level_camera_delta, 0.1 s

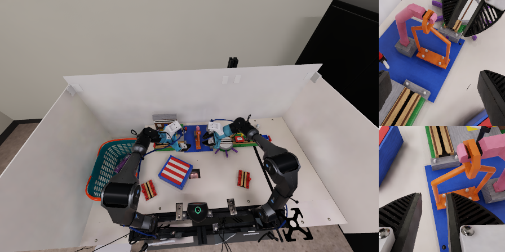R 83 732 466, -70 71 9, 13 0 99, 24. L -38 681 442, 66 66 36, 48 0 -88, 89. Camera 866, -1 79 62, 100 1 0

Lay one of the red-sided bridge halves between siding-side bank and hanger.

R522494486500513500506 L500500500500500500501
